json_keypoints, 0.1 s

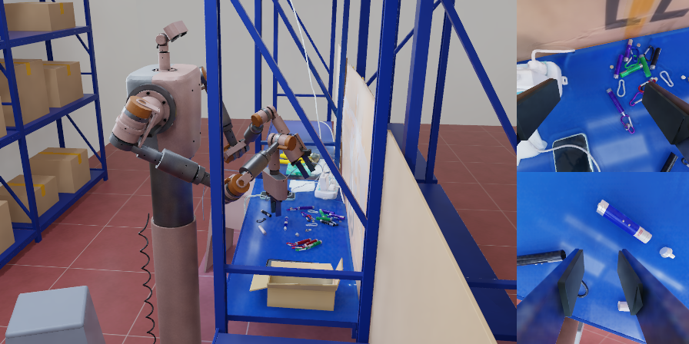R 398 28 46, 5 3 -100, 51 -86 0, 29. L 519 192 154, 55 -16 -82, -27 -96 1, 78. Camera 518 -1777 867, -10 93 -34, 99 10 0
{"right": {"points": [392.6, 24.5, 165.8, 385.7, 48.9, 45.9, 410.7, 6.4, 46.0]}, "left": {"points": [453.2, 211.2, 252.4, 506.1, 144.9, 154.4, 532.2, 239.4, 153.6]}}

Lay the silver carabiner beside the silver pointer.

{"right": {"points": [474.6, 15.0, 170.6, 483.1, 42.9, 51.7, 497.8, -3.4, 51.8]}, "left": {"points": [453.3, 211.3, 252.5, 506.0, 144.9, 154.4, 532.2, 239.3, 153.6]}}
